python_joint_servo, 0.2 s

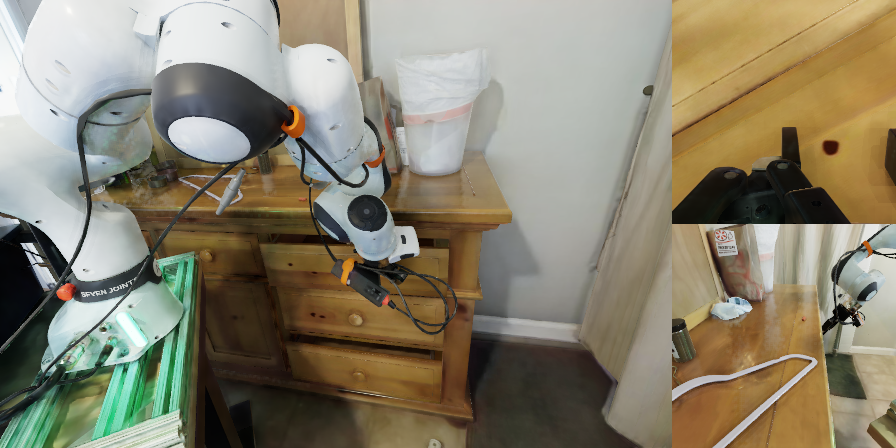R joints -50 63 49 -128 44 189 -94, 537 71 -174, 32 50 -81, -49 81 31, 47. Camera 230 -579 348, 25 86 -45, 94 -33 -11
arm.servo_j([-0.874, 1.103, 0.851, -2.229, 0.761, 3.305, -1.646])
arm.gripper.move(0.047)

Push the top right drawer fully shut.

arm.servo_j([-0.842, 1.159, 0.877, -2.165, 0.757, 3.325, -1.637])
arm.gripper.move(0.048)
